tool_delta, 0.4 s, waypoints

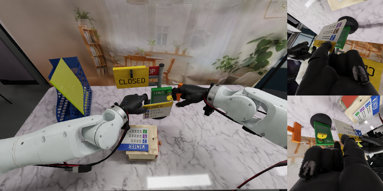R 144 433 365, -80 59 -11, 13 0 -99, 22, tips 20 -122 196, 20 -154 194, -3 -121 122, 12 -123 89, 27 -118 103. L 16 450 350, 85 51 15, -17 -2 99, 5, tips -2 133 209, -14 145 195, -22 118 121, -8 119 114, 8 117 107. Camera 704, 0 73 68, 100 0 0

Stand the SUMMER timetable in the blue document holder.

R499526510518451517504t501499500i500501500 L566539460448487484495t500501500i500500500
